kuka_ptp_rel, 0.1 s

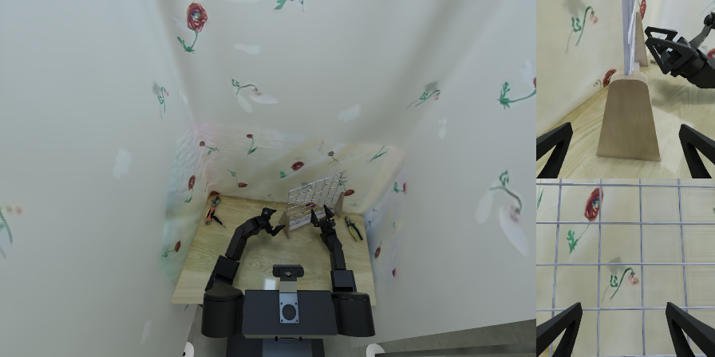R joints -16 15 2 -72 -14 26 -31, 547 -224 178, 80 33 50, 39 -92 -1, 78. L joints 25 -12 -21 87 34 -40 -37, 486 1 167, 46 -85 -26, -88 -47 -1, 99. Camera -115 67 1217, 65 0 -76, 1 -100 1

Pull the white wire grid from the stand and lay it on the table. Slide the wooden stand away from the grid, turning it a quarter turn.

R: PTP_REL {A1 -0.04, A2 0.04, A3 0.07, A4 0.03, A5 -0.02, A6 0.02, A7 0.02}
R: GRIP(77.1)
